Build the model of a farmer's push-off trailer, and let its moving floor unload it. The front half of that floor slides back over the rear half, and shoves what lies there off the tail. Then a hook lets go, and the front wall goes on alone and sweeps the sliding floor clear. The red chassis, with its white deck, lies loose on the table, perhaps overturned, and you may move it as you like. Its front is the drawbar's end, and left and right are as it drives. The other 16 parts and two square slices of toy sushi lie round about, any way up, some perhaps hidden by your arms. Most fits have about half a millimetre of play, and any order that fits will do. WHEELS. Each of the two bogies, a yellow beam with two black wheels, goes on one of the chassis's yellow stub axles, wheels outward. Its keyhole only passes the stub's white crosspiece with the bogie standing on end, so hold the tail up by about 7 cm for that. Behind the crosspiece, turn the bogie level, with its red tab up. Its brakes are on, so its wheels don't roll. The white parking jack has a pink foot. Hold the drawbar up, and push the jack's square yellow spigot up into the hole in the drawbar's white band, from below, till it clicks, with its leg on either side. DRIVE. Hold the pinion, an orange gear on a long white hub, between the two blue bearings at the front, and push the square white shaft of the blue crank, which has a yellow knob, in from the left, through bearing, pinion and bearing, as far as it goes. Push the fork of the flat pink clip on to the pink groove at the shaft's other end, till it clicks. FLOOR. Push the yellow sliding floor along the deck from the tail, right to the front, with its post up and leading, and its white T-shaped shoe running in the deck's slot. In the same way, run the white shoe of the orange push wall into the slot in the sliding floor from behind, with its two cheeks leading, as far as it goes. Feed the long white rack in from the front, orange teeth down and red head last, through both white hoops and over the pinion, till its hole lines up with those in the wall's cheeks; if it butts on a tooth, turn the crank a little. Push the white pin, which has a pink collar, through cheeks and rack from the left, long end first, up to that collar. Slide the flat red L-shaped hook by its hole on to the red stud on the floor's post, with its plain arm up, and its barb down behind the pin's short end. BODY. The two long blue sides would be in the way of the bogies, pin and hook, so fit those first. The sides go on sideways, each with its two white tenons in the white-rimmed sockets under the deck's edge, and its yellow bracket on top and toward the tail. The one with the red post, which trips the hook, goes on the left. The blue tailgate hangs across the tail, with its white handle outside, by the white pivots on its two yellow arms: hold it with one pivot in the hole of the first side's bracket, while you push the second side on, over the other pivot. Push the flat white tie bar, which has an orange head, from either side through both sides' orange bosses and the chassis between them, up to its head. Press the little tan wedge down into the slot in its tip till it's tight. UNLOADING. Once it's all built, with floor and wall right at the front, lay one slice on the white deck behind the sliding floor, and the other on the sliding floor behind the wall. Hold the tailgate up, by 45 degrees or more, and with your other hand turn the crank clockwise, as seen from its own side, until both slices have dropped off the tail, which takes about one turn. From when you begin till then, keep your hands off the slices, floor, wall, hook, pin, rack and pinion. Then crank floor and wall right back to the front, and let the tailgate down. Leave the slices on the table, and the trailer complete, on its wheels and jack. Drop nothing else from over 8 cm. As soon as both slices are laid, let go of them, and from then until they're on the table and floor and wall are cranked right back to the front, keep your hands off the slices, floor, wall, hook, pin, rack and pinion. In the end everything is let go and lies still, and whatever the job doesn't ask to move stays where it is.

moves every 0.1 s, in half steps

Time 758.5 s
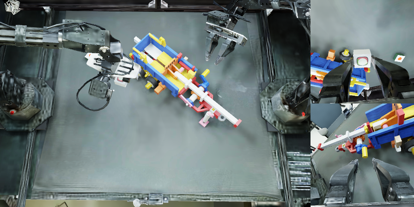C569 R547721371456546423434541563029 L473711352505600500405505532036

L565454550502522499490
L547466535501514497490
L544470539499514498490
L549470550500520500490
